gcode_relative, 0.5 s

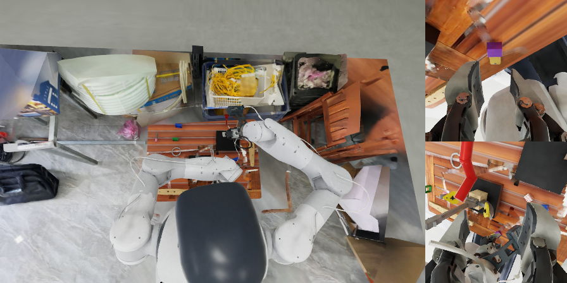R 445 -63 279, 25 45 -86, 26 -88 -39, 55. L 229 -31 65, -18 14 -97, -65 -76 1, 29. Camera 73 3 1325, 30 1 -95, 4 -100 0

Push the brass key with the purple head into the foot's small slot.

T1 G91 G1 X0.0 Y0.0 Z0.0 A0.0 B0.0 C0.0 S55.4
T2 G91 G1 X-2.0 Y4.4 Z-24.6 A0.2 B0.0 C0.2 S38.9
